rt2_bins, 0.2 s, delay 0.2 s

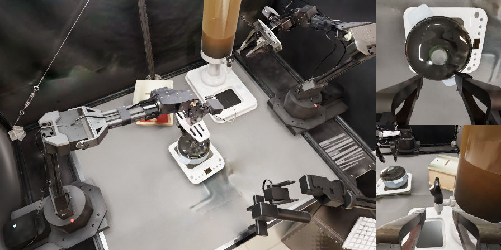R 215 -310 233, 5 91 -42, 100 -6 -1, 37. L 15 34 149, 0 0 -100, -99 -11 0, 41. Camera -411 264 977, 48 -26 -84, -46 -89 1

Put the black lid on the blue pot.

0 128 128 128 128 128 128 79 126 155 147 128 128 128 51
